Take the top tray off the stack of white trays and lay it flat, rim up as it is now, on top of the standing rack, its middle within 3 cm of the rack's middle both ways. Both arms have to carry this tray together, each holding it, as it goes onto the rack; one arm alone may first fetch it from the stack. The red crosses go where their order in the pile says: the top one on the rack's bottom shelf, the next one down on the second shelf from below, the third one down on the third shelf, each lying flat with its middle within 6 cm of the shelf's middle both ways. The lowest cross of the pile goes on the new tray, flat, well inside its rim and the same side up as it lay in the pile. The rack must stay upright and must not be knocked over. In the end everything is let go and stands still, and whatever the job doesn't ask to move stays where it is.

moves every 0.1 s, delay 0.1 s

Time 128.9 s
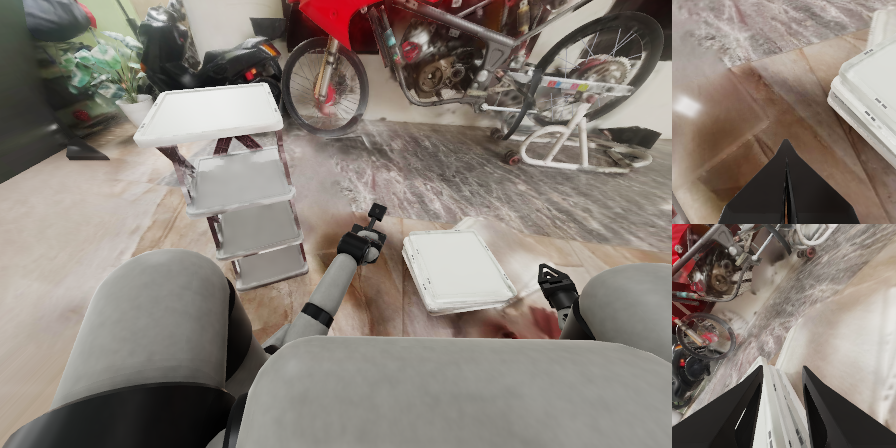C545 R658648346520512597561576478035e581606253 L530642374533564569587507451000e475608268

hold
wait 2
R500502498500500501500 L503500499
R500504497500500503500 L507498498
R500508494502502508500 L517494496499502499500
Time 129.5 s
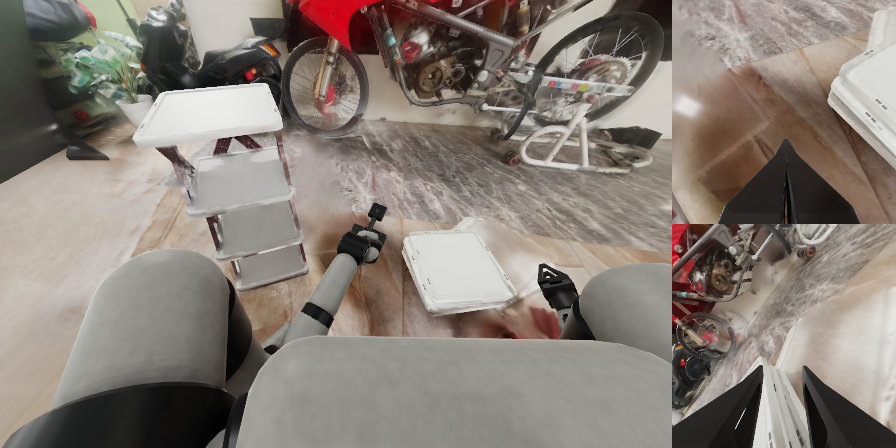C545 R658649346520512597560577479035e581606253 L531642374533564569587507451000e475608269

R501511490503503511500 L524491494498503498500
R500515488504504515500 L534488491498503498500
R497517488505505518500 L540486489498504498500e522499502
R495517488506505520500 L545487485498507497500
